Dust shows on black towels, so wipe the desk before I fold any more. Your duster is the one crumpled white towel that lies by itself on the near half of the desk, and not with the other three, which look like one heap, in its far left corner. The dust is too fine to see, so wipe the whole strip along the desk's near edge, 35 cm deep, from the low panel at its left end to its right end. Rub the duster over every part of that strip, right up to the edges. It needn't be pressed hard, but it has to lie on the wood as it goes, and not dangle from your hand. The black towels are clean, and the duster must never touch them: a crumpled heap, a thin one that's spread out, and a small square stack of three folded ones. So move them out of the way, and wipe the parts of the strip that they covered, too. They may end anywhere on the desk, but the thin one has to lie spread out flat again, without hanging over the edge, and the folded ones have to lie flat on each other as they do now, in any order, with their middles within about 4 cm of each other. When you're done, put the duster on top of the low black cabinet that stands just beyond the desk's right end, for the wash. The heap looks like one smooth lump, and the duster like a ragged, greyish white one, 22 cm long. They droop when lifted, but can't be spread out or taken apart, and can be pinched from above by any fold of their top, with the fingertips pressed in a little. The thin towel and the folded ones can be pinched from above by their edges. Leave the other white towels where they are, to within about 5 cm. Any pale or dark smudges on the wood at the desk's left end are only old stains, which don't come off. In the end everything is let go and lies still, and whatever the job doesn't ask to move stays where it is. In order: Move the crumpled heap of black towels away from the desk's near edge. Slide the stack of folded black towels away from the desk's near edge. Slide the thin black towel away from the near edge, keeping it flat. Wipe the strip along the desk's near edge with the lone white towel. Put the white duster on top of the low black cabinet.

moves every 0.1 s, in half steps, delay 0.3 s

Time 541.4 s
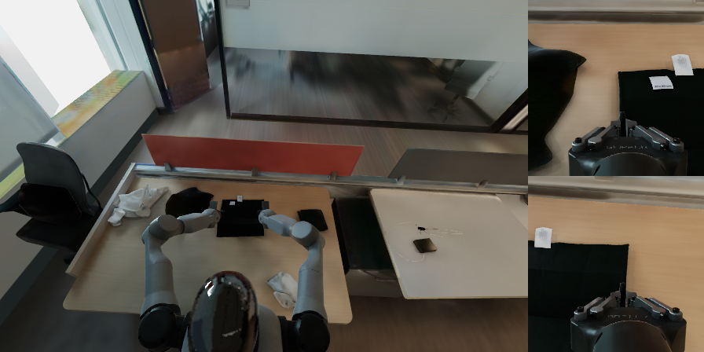C548 R513826463494577564600501508009e559713356 L437826462502578563600502495009e403705356

R498518496 L491508507
R498512496 L490502505
R497508494 L492500503
R497508494 L492500501
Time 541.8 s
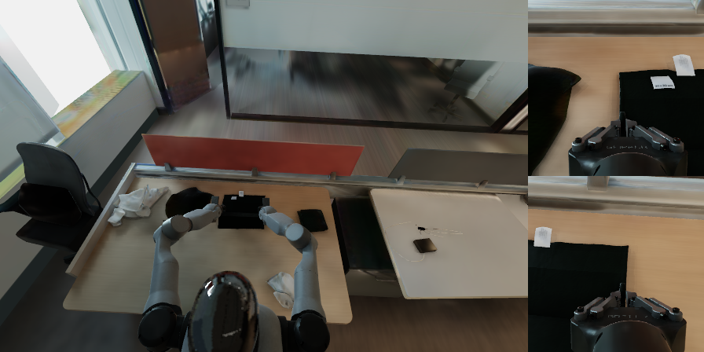C548 R514827470495575566600500507009e553718355 L438827470502576565600502494009e412709358

R497508494 L492500501
R497508494 L494500501
R499508494 L494500501
R499506494 L496500500
R500506496 L496500500
R500504496
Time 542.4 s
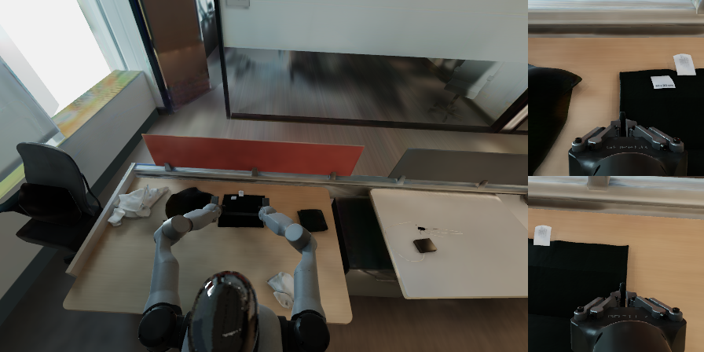C548 R514827471495575566600500507009e553719355 L438827471502576565600502494009e412710359

R500504498
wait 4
R500500498500500500524 L498500500500500500524
R500500500500500500524 L498500500500500500524
R502496504500500502519 L502500500500500500518
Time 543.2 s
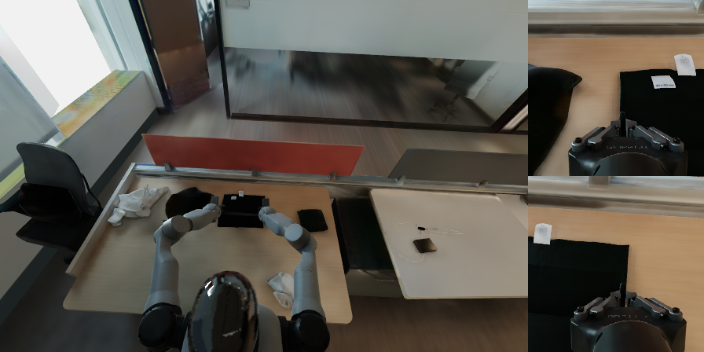C548 R513828470495575566600500507009e552719355 L437827471502576565600502494009e412710359

R499488508502500502506 L520500498500502498505
R497490506 L520500498
R494492505 L512500497
R496494504 L508500497
